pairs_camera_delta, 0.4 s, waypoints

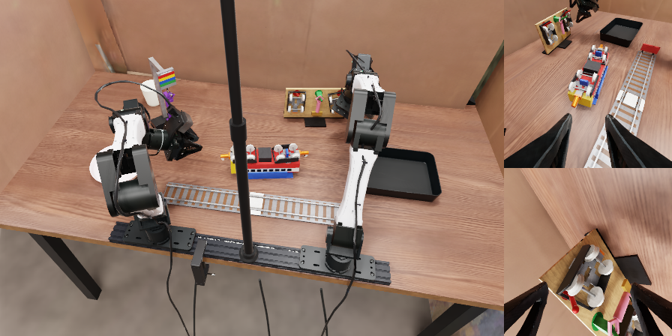R 334 -232 1253, 5 4 100, -55 84 -1, 80. L -161 -71 1025, 83 5 56, 36 71 -60, 32. Camera 919, 0 -66 -75

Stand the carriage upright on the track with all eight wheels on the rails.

R: position x=-22 y=+2 z=-53 rotation rx=-1.1 ry=-2.5 rz=-13.6 grip=+9 | L: position x=+0 y=+0 z=+0 rotation rx=+0.1 ry=+0.0 rz=+0.0
